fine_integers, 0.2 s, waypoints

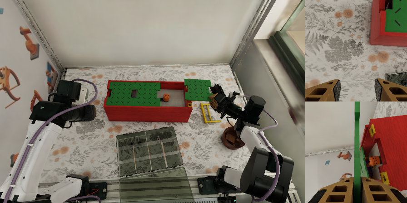R 341 -283 205, 72 68 -14, -18 -2 -98, 6. L 268 269 238, 48 0 -87, 0 -100 0, 40. Camera -102 16 879, 54 -3 -84, -5 -100 1
34087,-28333,20544,-15605,7757,-5224,598,26766,26933,23839,-30414,38,-7853,3968

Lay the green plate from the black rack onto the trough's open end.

33534,-27558,20891,-15329,7115,-5109,0,26775,26926,23846,-30415,42,-7856,3994
